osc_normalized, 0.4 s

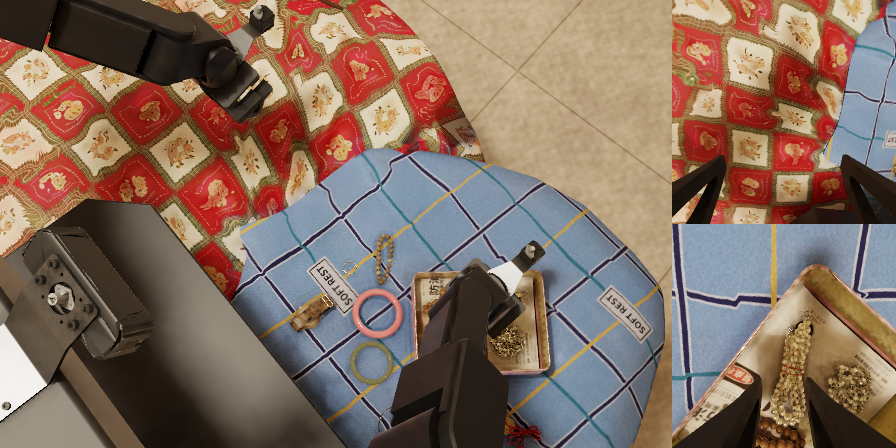R 508 -126 48, 33 -1 -95, 1 -100 2, 34. L 387 327 208, 19 2 -98, 12 -99 1, 89. Camera 137 -203 1285, 21 25 -95, 77 -64 0

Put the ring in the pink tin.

[-0.340, 0.488, 0.182, 0.004, 0.117, 0.528, 0.21, 0.000, 0.000, 0.000, 0.000, 0.000, 0.000, -0.80]
